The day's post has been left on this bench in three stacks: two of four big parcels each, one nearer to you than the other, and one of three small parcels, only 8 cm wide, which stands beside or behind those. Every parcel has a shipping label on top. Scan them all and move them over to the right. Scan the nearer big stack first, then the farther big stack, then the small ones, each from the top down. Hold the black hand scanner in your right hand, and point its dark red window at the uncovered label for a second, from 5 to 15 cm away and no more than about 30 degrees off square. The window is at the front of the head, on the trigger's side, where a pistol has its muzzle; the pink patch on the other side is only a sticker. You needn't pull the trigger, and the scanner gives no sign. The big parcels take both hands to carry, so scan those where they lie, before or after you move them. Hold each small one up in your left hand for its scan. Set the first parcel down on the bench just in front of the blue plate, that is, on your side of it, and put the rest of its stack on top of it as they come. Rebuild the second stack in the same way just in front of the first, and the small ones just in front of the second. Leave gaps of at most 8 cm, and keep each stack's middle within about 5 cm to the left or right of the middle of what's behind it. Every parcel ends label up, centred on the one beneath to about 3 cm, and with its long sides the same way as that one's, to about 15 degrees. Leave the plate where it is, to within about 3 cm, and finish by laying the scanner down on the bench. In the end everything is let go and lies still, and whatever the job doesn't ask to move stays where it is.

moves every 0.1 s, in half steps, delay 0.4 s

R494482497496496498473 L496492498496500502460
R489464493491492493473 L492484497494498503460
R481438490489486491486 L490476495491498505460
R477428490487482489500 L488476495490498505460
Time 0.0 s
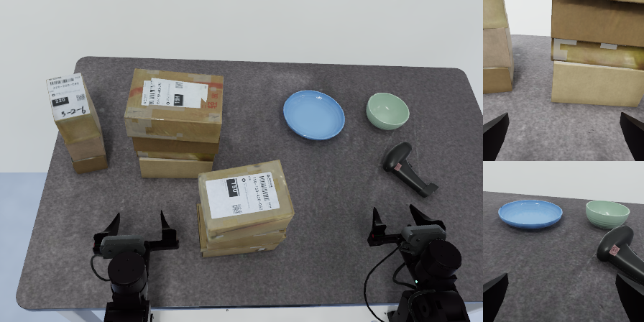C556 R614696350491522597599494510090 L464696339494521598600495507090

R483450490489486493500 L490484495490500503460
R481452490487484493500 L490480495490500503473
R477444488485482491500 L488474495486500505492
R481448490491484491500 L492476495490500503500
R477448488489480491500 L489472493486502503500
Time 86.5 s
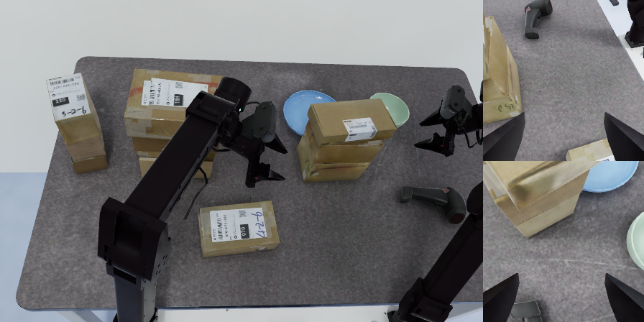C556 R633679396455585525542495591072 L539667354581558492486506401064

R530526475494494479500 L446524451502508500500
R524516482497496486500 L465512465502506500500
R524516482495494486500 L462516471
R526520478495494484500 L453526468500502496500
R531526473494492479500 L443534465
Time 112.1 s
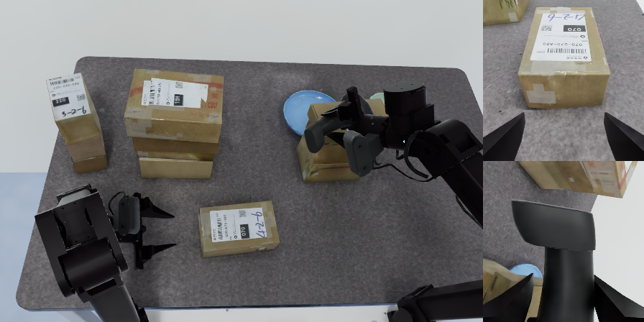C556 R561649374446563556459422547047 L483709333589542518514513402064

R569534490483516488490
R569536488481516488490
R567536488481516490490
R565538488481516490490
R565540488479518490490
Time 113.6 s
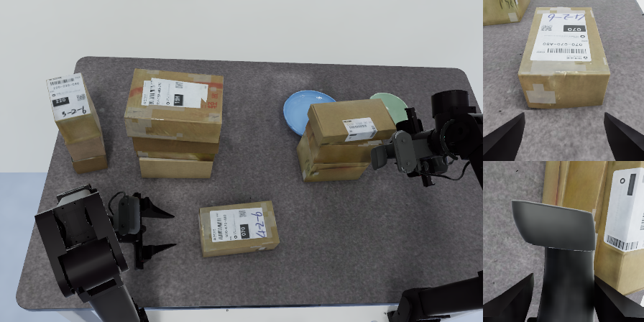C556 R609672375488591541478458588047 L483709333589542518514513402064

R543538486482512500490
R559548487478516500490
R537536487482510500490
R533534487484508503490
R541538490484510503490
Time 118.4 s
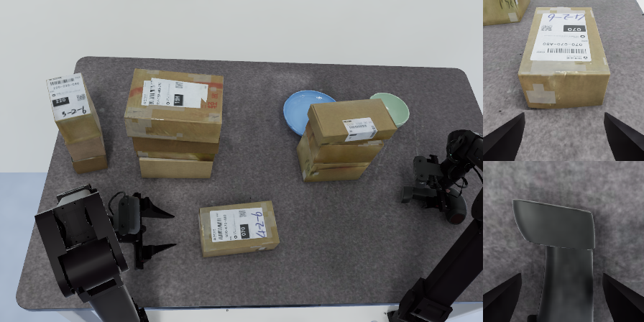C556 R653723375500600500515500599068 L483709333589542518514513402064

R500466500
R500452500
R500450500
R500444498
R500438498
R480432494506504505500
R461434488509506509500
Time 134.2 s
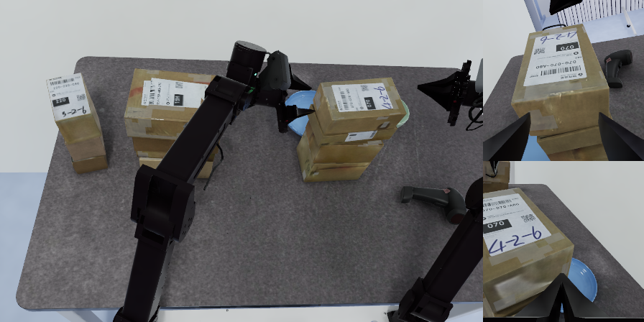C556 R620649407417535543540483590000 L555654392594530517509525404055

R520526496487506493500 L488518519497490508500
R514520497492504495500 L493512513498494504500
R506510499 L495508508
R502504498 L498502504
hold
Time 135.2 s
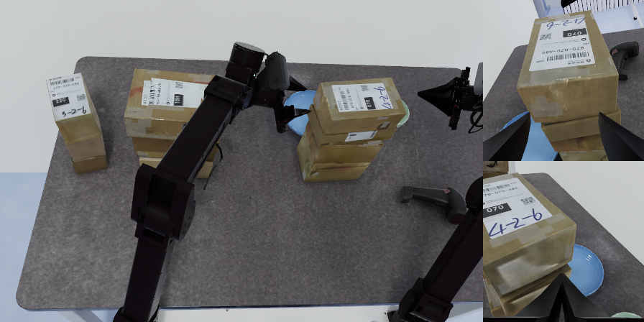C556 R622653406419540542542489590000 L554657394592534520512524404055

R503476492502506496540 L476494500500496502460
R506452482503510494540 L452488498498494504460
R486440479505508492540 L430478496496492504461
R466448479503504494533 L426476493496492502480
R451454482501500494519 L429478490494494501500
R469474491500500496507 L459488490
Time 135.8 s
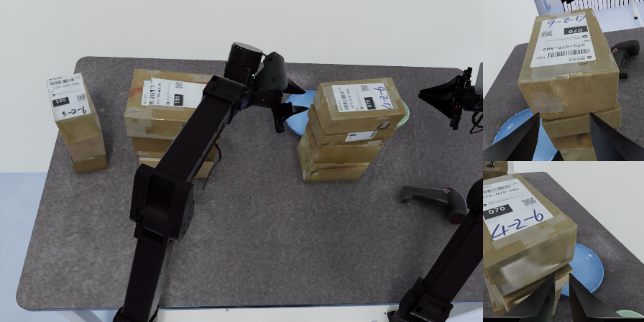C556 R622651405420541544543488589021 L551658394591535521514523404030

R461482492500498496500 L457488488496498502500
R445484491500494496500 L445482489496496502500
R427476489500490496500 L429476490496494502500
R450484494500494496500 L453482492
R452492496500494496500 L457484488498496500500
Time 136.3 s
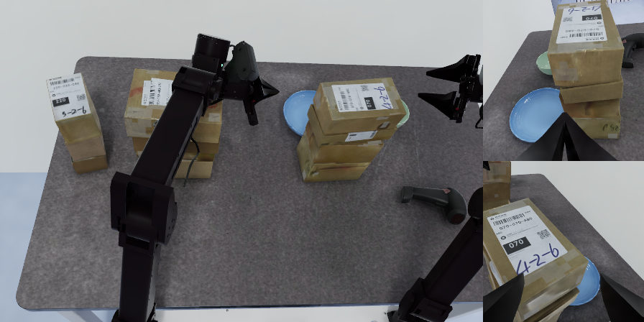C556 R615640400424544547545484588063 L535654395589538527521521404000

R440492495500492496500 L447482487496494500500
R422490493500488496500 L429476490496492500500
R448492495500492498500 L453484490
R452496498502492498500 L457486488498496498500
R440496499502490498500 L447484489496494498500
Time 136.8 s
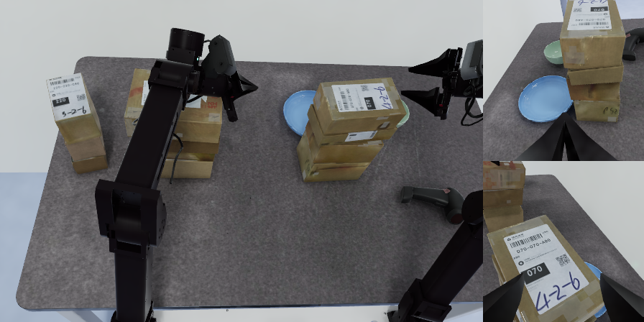C556 R602636398422547542538483591063 L522651394586540531526518405000

R422496495502488498500 L429480490496490498500
R448496499502492498500 L453484490498494500500
R452500502502492498500 L457486488498496498500
R438504500502490500500 L447484489498494498500
R420508501500488500500 L428484492496490498500
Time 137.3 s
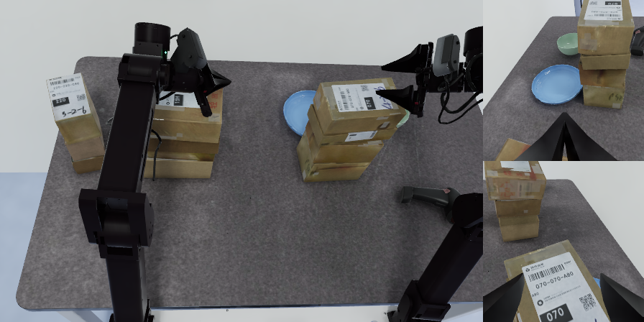C556 R588635396420549535530482594063 L509648394584541536533516407000

R447504503502492500500 L457488492498494498500
R451506504502494500500 L459494492496496498500
R439510505502492498500 L446494493496494498500
R421514503502488498500 L428492492496490498500
R446510503502492500500 L455494492498494498500
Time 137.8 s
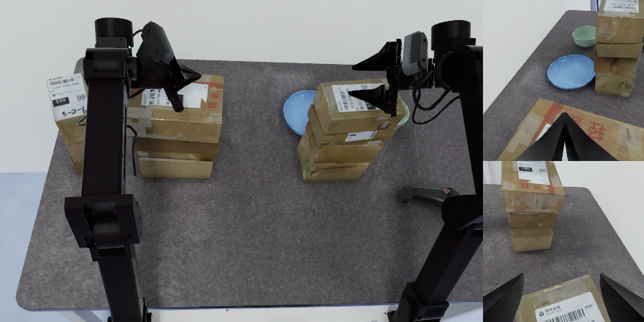C556 R571636394417549527521482596063 L491645394579542544542515410000

R449510505502494502500 L459496492498494496500
R437514506502492502500 L448498493498494496500
R421522505502490502500 L430500494498490496500
R447516505502494500500 L456500494498494498500
R451516508502496502500 L460502494498496498500
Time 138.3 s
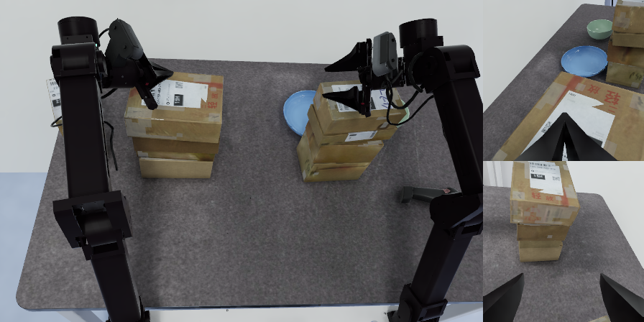C556 R558638394416550522514481597063 L478645394576543549549513414000

R441522509502494502500 L450506496498496496500
R425532507502490504500 L432512496498492496500
R449524507502494502500 L456506494
R451524510502496504500 L464508495500498498500
R443530511504496504500 L454516498500496496500
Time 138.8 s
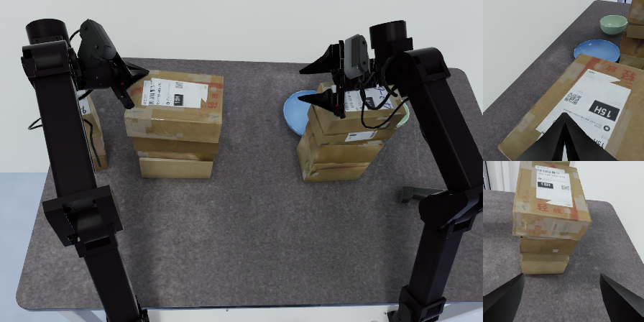C556 R544642394414549516508481598063 L464646394572543554555512417000

R435540508502494504500 L444524499498494496500
R451532508 L460516498
R467522509504498504500 L476512498
R473518510503498506500 L482512498502502496500
R473518508 L482516496
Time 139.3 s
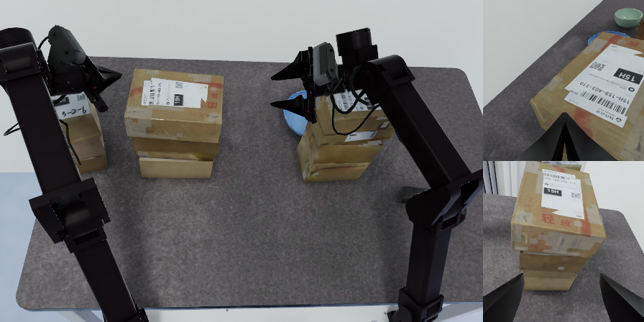C556 R530649394412547511502481598063 L449650394568543559561511421000

R475516506 L486512499500500496500
R478514504 L490508499
R482514504 L492506499
R484514505502498502500 L494504497502500498500
R486514505 L494502497
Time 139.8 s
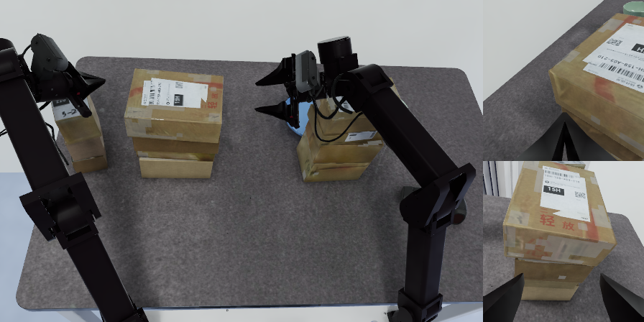C556 R524655395411545510501480598063 L441655395567544560562510423000

R484512505 L494500499
R484510503 L494500497
R488506503
R492504503 L504496496
R494504503 L506494497
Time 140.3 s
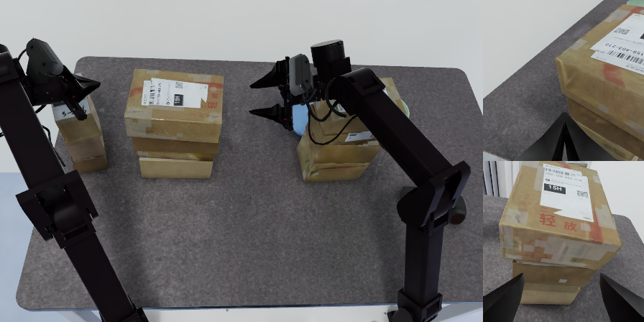C556 R521657395411544510501480598063 L439658395567544560563510423000

R494504503 L506494497
R494504503 L506494497
R496504504 L508494497
L506496499
L504496498
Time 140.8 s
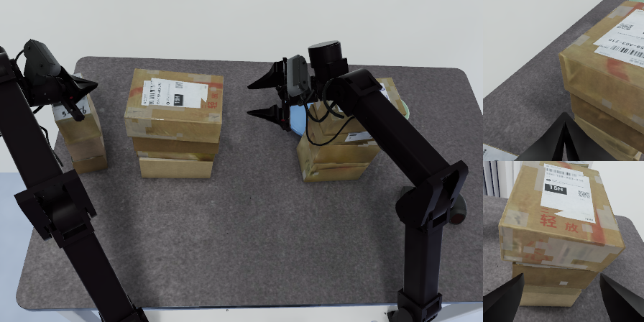C556 R520658395411544509500480598063 L437659395566544561563511423000

L502496498
hold
hold
hold
hold
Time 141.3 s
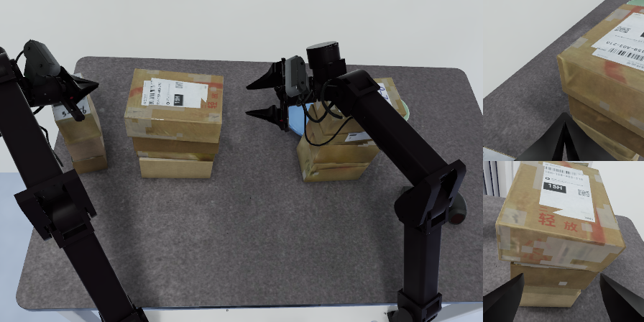C556 R519659396411544509500480598064 L438659395567543560563510423000

hold
R496508500 L506506501
R490516499 L512514501
R484528501504500498500 L518522504500498502500
R480532502506500497500 L522528504
R476534504506500497500 L526530504
R471536505506500497500 L528532506498496504500
R467532505506500497500 L532530507
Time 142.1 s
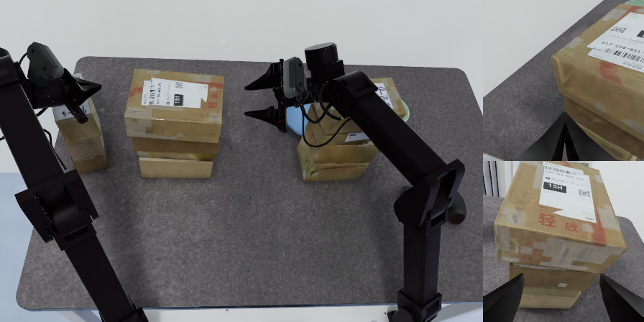C556 R518660396410543509500479598064 L439659394568542560562510422000

R466526503 L530524507
R470518501 L526518506
R476506502 L520512506
R480500502 L516506503
R484498503 L512504503
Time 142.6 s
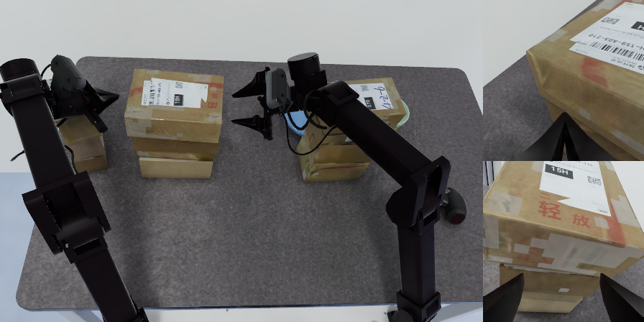C556 R512667396412545511500476597064 L447666394568543560563509423000

R486500499 L510504503
R486502495502498502500 L512504501
R485500491 L516502499
R483500490502496504500 L520502500
R485500491 L520502498
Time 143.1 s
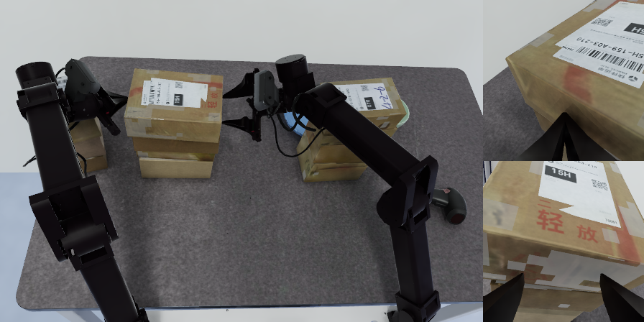C556 R506669397412545512500474597064 L453668394567543561563510423000

R485498491 L520502498
R487500491 L520502498498504496500
R487500491 L520502498498504496500
R487498491 L520502498496504496500
R487498491 L520502498496506496500
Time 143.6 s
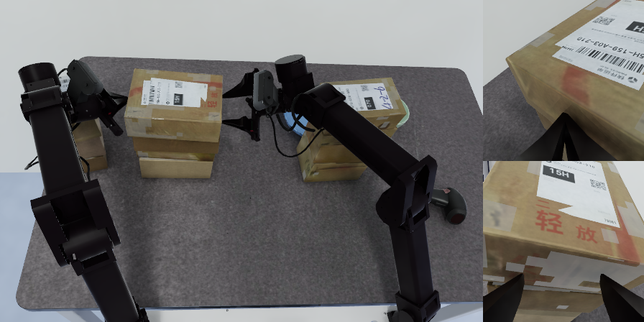C556 R506670397412545513501474597064 L453668395564545563565512425000

R487498491 L518502498498506496500
R487500491 L518502498499506494500
R489498491 L516500499499506494500
R489498491 L516500497499506494500
R489498491 L518500498500506496500
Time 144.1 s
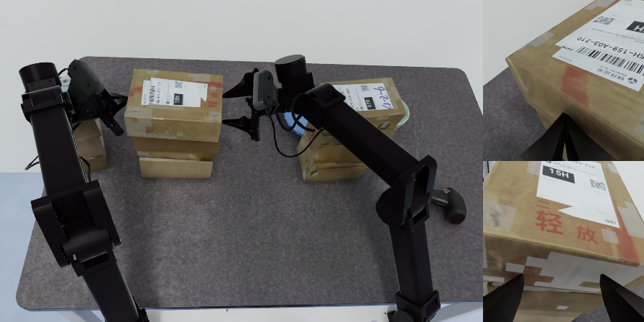C556 R505670397411545513501474597064 L453668395563545563566512426000

R489498491 L518500498500506496500
R489498491 L518500498499506494500
R489498491 L516500497499506494500
R489498491 L516500497499506494500
R489498491 L518500498500506496500
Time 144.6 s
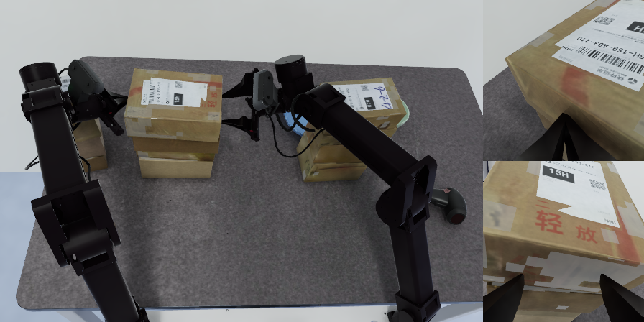C556 R505670397411545513501474597064 L453668395563545563566512426000

R487496491 L518498498500506496500
R487494491 L520496498500504496500
R487482491504494502500 L520484498499504494500
R487470489506494505500 L520474498499506494500
R487452487506494505500 L520456496501508494500
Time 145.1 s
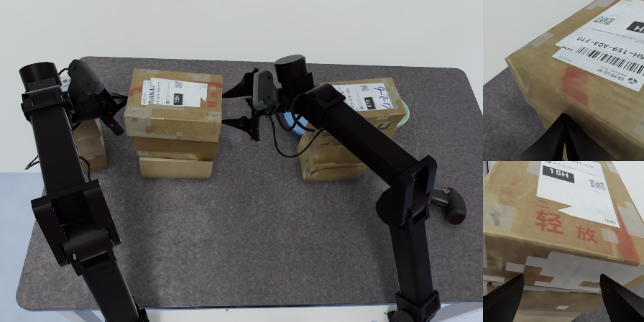C556 R505670397411545513501474597064 L453668395563545563566512426000

R487434487505494507500 L520438496503508492500
R487442485505492509500 L522450496505508492500
R489464485505492509500 L523474494505508492500
R487478485503492506500 L523488494503508490500
R487478485503492506500 L523484494503508492500
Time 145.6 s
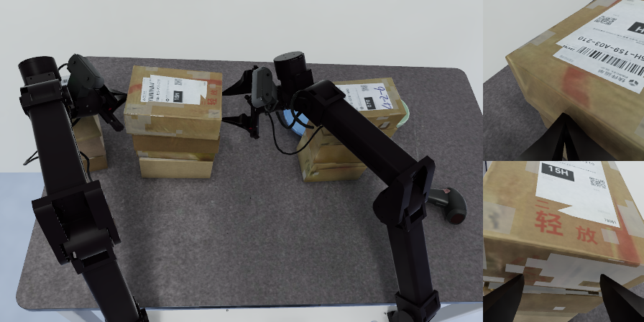C556 R505668398412546514501474597064 L453666395562548563567511426000

R487476485503492508500 L522480496505508492500
R487474485505492509500 L522480496505510492500
R487474485503492508500 L520482496505508492500
R487474485503492508500 L520484496505508492500
R489474485503492508500 L520486496505508492500
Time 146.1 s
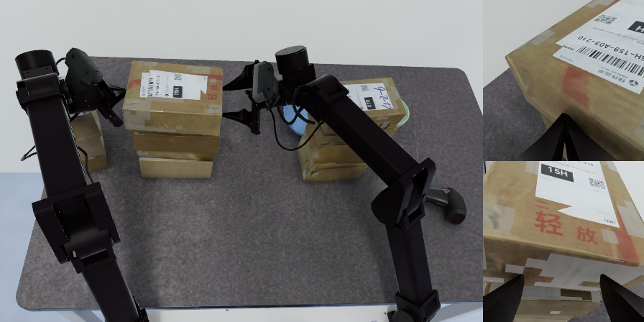C556 R505664398412546514502473596064 L453662395561548563567511426000

R487474485503492508500 L520484496505508492500
R487474485503492508500 L520484496505508492500
R489474485503492508500 L520484496505508492500
R489474485503492508500 L520484496505508492500
R494470475505492509500 L531480487505508492500
R499464466505490509500 L542476478505508492500
R513454449505492509500 L558466463505510492500
R524448438507492509500 L569462452505510490500
R530446432507492509500 L577464445505512488500
R534448433507492507500 L579466445505514488500
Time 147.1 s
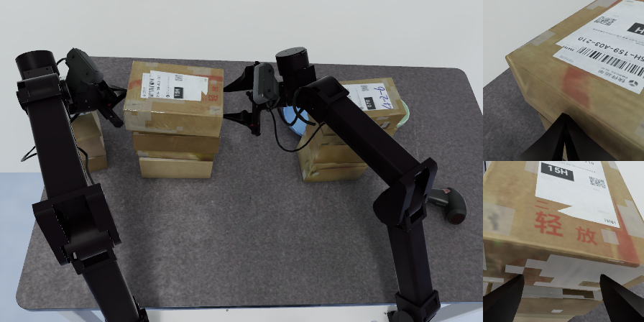C556 R506665397412546514502474596064 L454662394561548563567511426000

R523454446507492507500 L568470456505514488500
R527458446505492507500 L572472458505516488500
R533462441506494505500 L581476451505518488500
R540460437506494505500 L585472447505520486500
R542462439506494505500 L587472450505522484500
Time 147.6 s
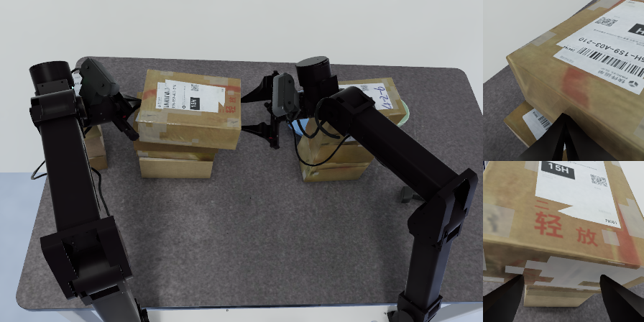C556 R515661387414548515502474596064 L463658384561548563567512426000

R543468442506494505500 L591478450505522484500
R545472442506494503500 L591480450505522484500
R545476444506494503500 L593480452508524483500
R547478446504492504500 L595484452508526483500
R547482448504492504500 L594484454508528483500
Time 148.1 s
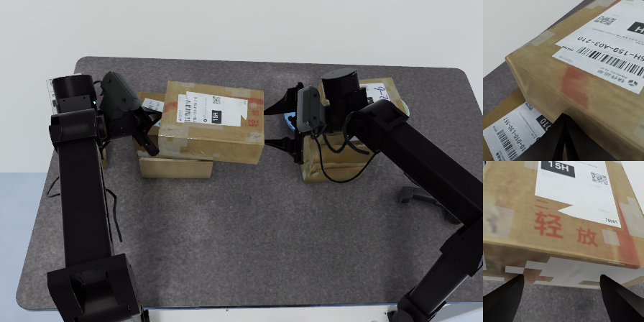C556 R527658376417552519505473596064 L475656375564547561564512424000

R546486452504492504500 L596486456508528483500
R548490454504492504500 L598488459510528481500
R546492456503490506500 L596490458510528481500
R546494458503488506500 L596492460510530481500
R546496460503488508500 L596494464510530481500
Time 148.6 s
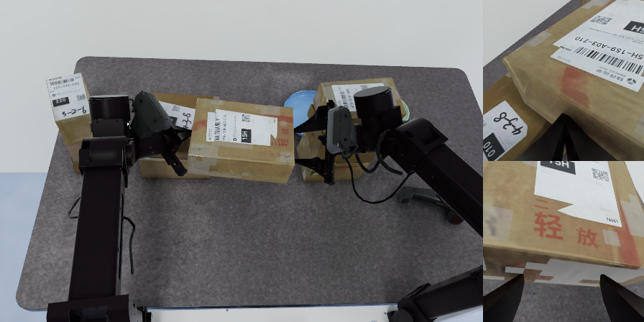C556 R543658366422558522507472596064 L490658367570545556558510419000

R538494461503486510500 L587494468510528483500
R533494463503484514500 L585496469510528483500
R533496465501484516500 L585500471510526483500
R521492466500482518500 L574496477510524483500
R519492468500482522500 L572500478509522485500
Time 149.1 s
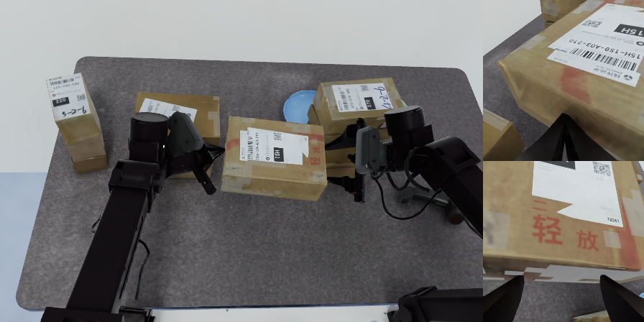C556 R560664359428565526509471595064 L508664361577540549550508414000

R523494468502482524500 L576504481509522485500
R511488467500482524500 L564498482509520485500
R509490471500482526500 L562502485509520485500
R515496471499482530500 L569506488511520485500
R504490472499482530500 L557500489511516487500
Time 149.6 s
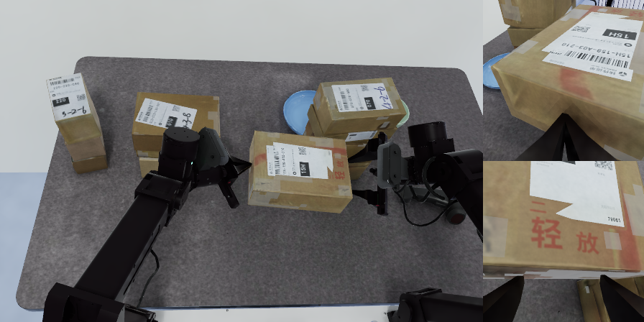C556 R575671357433569527508470595064 L523670357584535541542505409000

R500492474499482532500 L555502491511514487500
R508498477499484534500 L563508496513514485500
R494490475497486534500 L549500496511512487500
R492488477499486536500 L546500500513510487500
R502496482499488538500 L556506505513510485500
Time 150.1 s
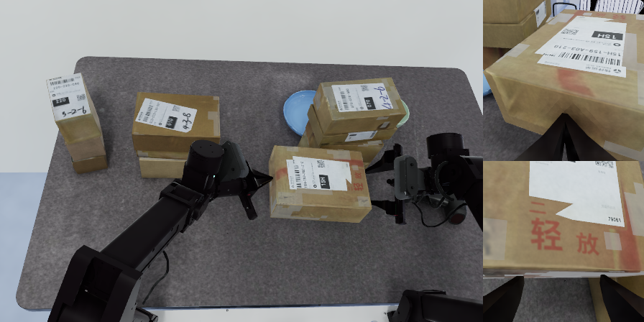C556 R589680356436572526505470595064 L537679354590531531532502405000

R492492479497490536500 L546502502511508487500
R489492483499490536500 L542502506513506487500
R497500488499492538500 L551508511515506485500
R489496483497494538500 L543506510513506487500
R487494485497494538500 L541506514513504487500
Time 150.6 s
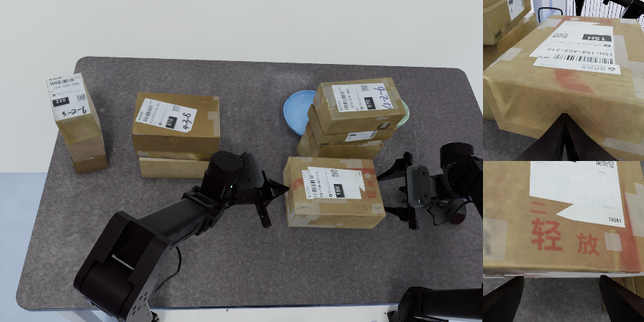C556 R599688356435573524501470596064 L547688353593528525525500403000

R495504491496496540500 L547510518515504487500
R495506490495496538500 L545510516513502487500
R491506493497498538500 L540514520513500487500
R492514497497500538500 L540520524515500485500
R490514497497500536500 L536520523515498487500
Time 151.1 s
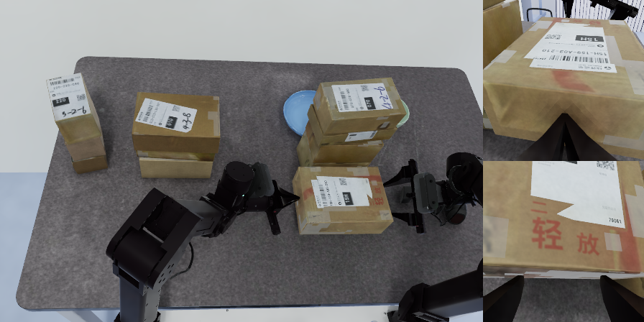C556 R608698357433572520497471596064 L557699352595525518519498402000

R482512494495502536500 L526520522515498487500
R478514494493504534500 L520524526513496489500
R473508488493506534500 L512518523513496491500
R469498485493508532500 L506506523513494491500
R465490483491508529500 L502506522511492493500
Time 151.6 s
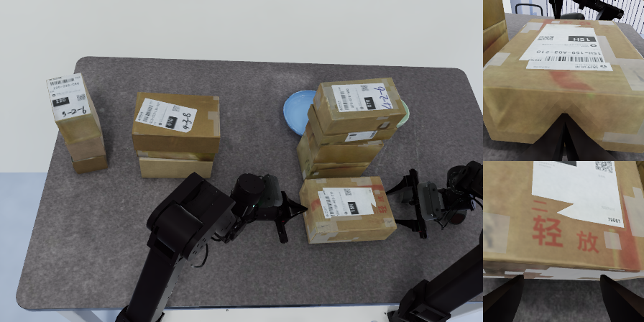C556 R616712359430570516493471596064 L564712352597522514515497401000

R465498483490506525500 L500516522508490497500
R473496484490504521500 L494518526506490501500
R482492482488504517500 L488522527502488502500
R493484483491504513500 L477518528500486504500
R505480484491504511500 L467516527499486506500
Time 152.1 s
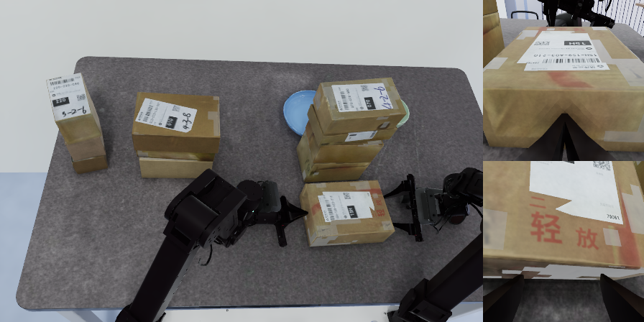C556 R617719360428567517494469595064 L566718352598517511511500401000

R522470484491504511500 L453502530501484506500
R532466481491504511500 L445480533506484503500
R530474477489504507500 L450476538508484501500
R532460475488502505500 L449466536506484501500
R540442476488502505500 L443452533504484500500
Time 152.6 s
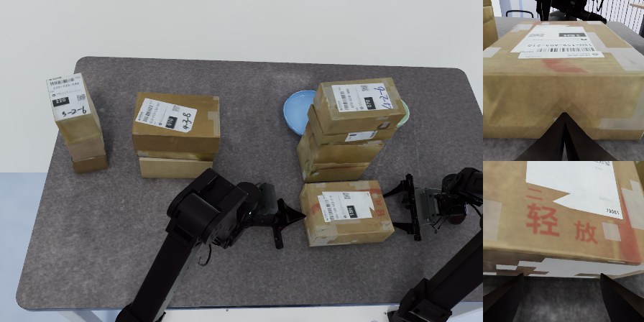C556 R617720361427566517494469595064 L565720351598517509509499400000

R527458470486502505500 L455464534506484501500
R505482466485500507500 L473490532506484503500
R497492470486500505500 L481506530504484502500
R498492474488502505500 L483500533506484503500
R500494476488502505500 L485500535506484501500
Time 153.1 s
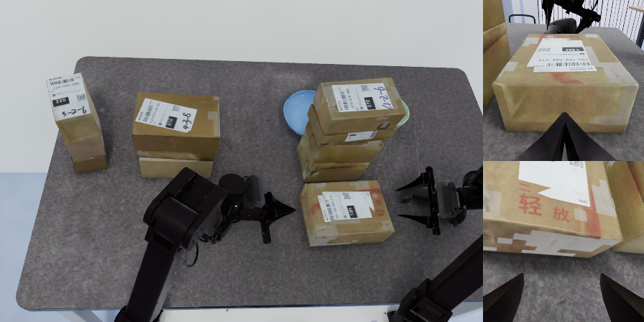C556 R627711363425564520497467594064 L556711351598516509509499400000

R500494476488502505500 L485500535506484501500
R500494480490502503500 L488498527506488501500
R499496488494500501500 L493498515502492500500
R499498492 L495500510
L497500506
